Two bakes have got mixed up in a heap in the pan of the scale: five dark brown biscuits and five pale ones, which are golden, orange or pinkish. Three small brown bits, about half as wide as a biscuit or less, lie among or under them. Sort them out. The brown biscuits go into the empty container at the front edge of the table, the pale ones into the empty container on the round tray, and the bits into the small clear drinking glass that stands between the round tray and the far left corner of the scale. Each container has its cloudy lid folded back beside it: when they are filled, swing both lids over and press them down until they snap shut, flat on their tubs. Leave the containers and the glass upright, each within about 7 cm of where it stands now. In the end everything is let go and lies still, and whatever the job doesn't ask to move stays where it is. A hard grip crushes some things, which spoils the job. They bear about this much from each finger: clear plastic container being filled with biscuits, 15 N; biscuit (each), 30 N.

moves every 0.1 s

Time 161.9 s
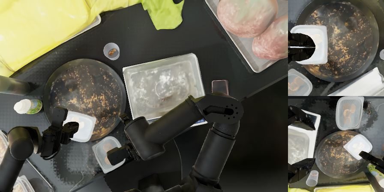C587 R482799235468591527460461583080e560718254 L422822232520595524595488471004e372757156

L490443472512498505540e479465453
L490449470511498505540
L493456474510498504540
L495468483507498503540
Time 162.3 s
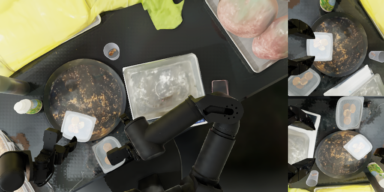C587 R482799235468591527460461583080e560718254 L419804220513592537596497474057e366746139

L496476488505499502530
L499487495503500501516
L499494500502500501505
L501497501
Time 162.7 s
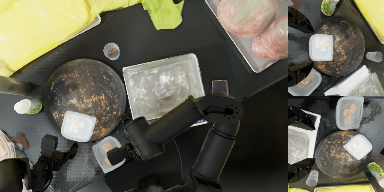C587 R482799235468591527460461583080e560718254 L418800218511591540597500474080e366744135

L501497501
L501497501
L501498501
hold
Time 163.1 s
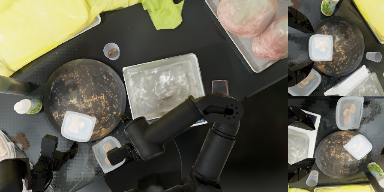C587 R482799235468591527460461583080e560718254 L418800218511591540597500474080e366744135

hold
hold
hold
hold
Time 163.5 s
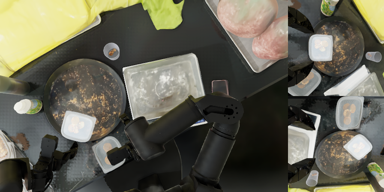C587 R482799235468591527460461583080e560718254 L418799218511591541597500474080e366744135

hold
hold
hold
hold
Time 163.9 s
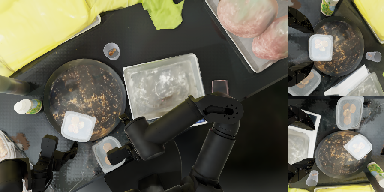C587 R482799235468591527460461583080e560718254 L418799218511591541597500474080e366744135

hold
hold
hold
hold
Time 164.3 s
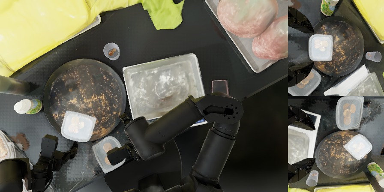C587 R482799235468591527460461583080e560718254 L418799218511591541597500474080e366744135

done
